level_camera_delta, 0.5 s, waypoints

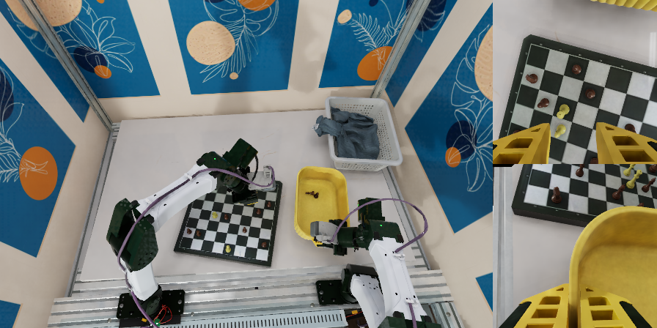R 197 850 292, -71 67 23, 10 -23 97, 5. L 5 797 423, 41 90 16, 10 13 -99, 29. Camera 954, -2 83 55, 100 2 0

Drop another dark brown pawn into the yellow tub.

R500500500500500500495 L410568474495507512501
